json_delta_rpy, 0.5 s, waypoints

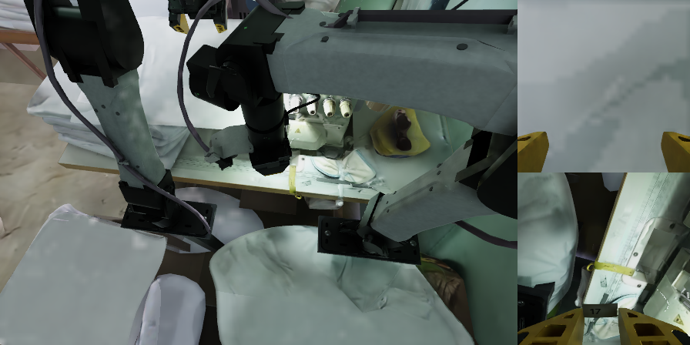R 103 1 167, 0 -6 -100, 95 30 -2, 21. L 442 204 188, 26 4 -96, 12 -99 -1, 73. Camera -110 -21 581, 40 9 -91, 12 -99 -4

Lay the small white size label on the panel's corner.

{"right": {"position": {"x": 12.6, "y": 61.4, "z": -7.9}, "rotation": {"roll": -3.2, "pitch": -1.6, "yaw": 5.3}, "grip": 0.21}, "left": {"position": {"x": -19.4, "y": 64.7, "z": 28.3}, "rotation": {"roll": -0.2, "pitch": -3.4, "yaw": -0.4}, "grip": 0.84}}
